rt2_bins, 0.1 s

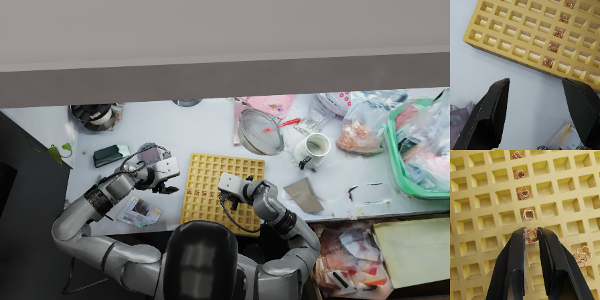R 242 -18 56, 10 58 -81, 98 -18 -1, 11. L 256 139 94, 20 -55 -81, -94 -34 1, 49. Camera -9 -23 1015, 38 3 -92, 10 -99 1

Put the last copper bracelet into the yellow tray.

0 128 128 127 128 128 128 238 128 128 128 128 128 128 98
